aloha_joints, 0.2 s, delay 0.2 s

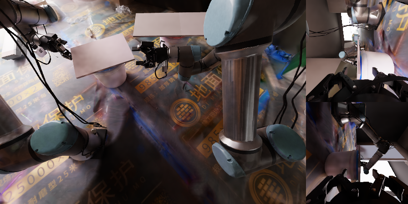R joints 107 -44 113 -238 -18 80, 404 150 197, 0 100 -6, 0 6 100, 88. L joints 111 -46 76 -30 -139 90, 450 488 194, -34 -94 0, -1 0 -100, 87. Camera -64 32 651, 43 3 -90, 2 -100 -2
[1.939, -0.803, 1.328, -0.517, -2.420, 1.572, 1.00, 1.876, -0.771, 1.965, -4.147, -0.312, 1.394, 1.00]

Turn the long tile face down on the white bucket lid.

[1.919, -0.831, 1.374, -0.541, -2.436, 1.573, 1.00, 1.906, -0.760, 1.936, -4.142, -0.341, 1.412, 1.00]
